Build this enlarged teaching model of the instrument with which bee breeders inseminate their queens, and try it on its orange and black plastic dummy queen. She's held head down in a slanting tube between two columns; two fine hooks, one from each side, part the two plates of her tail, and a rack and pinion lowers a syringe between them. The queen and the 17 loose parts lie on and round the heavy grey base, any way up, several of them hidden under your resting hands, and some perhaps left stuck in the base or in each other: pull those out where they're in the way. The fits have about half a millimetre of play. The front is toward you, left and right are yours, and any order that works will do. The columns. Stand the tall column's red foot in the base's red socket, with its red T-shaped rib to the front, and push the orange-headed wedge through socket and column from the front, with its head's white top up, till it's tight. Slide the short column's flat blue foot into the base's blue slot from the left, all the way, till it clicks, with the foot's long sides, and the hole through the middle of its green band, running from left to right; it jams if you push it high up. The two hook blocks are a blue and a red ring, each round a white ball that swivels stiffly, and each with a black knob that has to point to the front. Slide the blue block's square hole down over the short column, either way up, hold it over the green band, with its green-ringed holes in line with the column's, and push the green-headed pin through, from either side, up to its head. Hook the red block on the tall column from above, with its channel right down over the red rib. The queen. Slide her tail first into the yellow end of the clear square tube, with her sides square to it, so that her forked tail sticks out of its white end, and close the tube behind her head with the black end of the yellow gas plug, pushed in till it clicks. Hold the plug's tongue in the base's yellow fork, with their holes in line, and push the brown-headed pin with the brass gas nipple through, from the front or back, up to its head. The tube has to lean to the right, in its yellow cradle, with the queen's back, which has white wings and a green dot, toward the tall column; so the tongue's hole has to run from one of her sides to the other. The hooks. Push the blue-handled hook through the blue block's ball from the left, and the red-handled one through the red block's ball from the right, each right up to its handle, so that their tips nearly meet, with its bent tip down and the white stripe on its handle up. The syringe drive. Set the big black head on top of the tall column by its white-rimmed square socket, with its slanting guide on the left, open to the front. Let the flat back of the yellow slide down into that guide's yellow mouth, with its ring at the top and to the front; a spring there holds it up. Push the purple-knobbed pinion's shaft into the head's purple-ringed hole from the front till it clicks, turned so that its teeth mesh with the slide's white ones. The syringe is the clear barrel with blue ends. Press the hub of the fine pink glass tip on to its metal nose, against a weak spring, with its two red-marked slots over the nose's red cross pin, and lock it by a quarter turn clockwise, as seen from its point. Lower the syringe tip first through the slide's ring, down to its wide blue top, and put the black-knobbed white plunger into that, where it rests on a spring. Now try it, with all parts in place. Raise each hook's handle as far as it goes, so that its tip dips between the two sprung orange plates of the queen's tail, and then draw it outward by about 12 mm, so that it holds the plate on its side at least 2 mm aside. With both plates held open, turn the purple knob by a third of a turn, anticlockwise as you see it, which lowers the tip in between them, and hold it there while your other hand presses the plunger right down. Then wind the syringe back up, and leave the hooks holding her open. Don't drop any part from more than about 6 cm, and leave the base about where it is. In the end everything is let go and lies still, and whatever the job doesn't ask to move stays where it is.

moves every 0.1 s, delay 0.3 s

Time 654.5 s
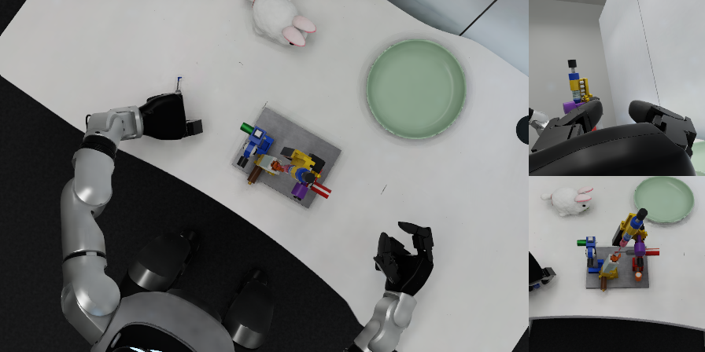C586 R559809246455458579581518556028e531813174 L459849298504599514600497492026e431792260

R500500500500500500505
R500500500500500500505
R500500500500500500505
R500500500500500500505
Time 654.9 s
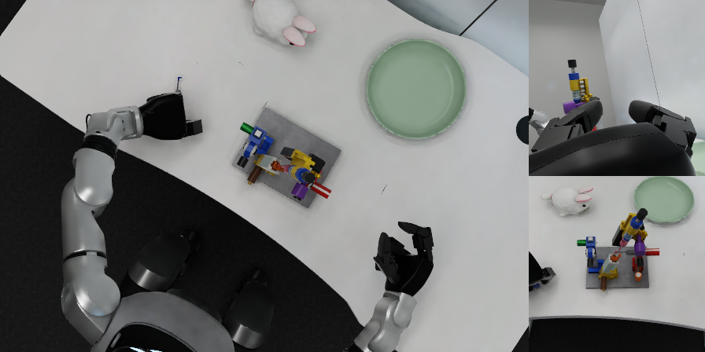C586 R559809246455458579581518556028e531813174 L459849298503599514600498491025e431792260

R500500500500500500505
R500500500500500500505
R500500500500500500505
R500500500500500500505 L499501500500500501476
R500500500500500500505 L499501500500500501476
R500500500500500500505 L498501499500500500485
R500500500500500500505 L498500499500500500488
